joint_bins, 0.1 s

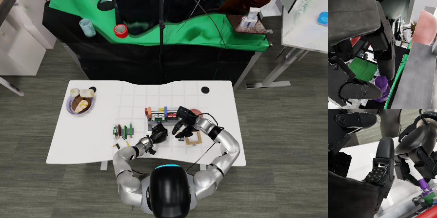R joints -67 -61 66 -2 71 57 17, 253 -63 202, -59 76 -27, 67 28 -69, 22, tips -8 72 127, 1 104 125, -44 50 62. L joints -51 26 -107 30 76 43 33, 350 20 77, 89 2 -45, 6 98 17, 16, tips -14 -76 124, -12 -101 124, -52 -47 58. Camera 1 3 1077, 42 -2 -91, -8 -100 -2

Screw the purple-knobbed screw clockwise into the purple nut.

128 128 128 128 128 128 128 68 128 128 128 128 128 128 128 128 128 122 127 120 124 137 126 110 0 128 128 128 128 128 128 128 128 128
